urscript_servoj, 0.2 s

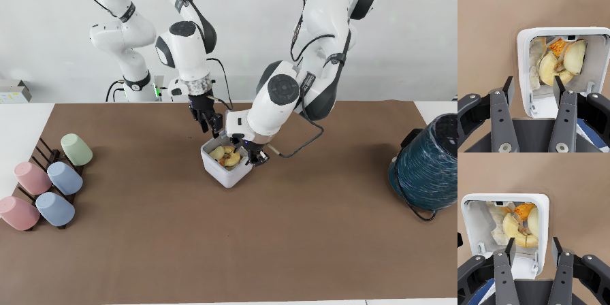R joints 11 -6 25 -131 6 141 80, 448 -58 165, 19 18 -97, -70 -67 -26, 51. L joints -19 24 -16 -88 -9 107 18, 549 43 166, -19 -18 -97, -69 -67 26, 51. Camera 1061 -30 886, -59 3 -81, 3 100 2
servoj([0.1946, -0.1007, 0.4424, -2.2898, 0.0982, 2.4669, 1.3980]) # right
rq_move(106) # right
servoj([-0.3313, 0.4153, -0.2771, -1.5362, -0.1520, 1.8759, 0.3111]) # left
rq_move(107) # left

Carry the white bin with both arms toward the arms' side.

servoj([0.1961, -0.0902, 0.4463, -2.3007, 0.0904, 2.4880, 1.4072]) # right
rq_move(108) # right
servoj([-0.3345, 0.4176, -0.2737, -1.5542, -0.1540, 1.8951, 0.3156]) # left
rq_move(108) # left
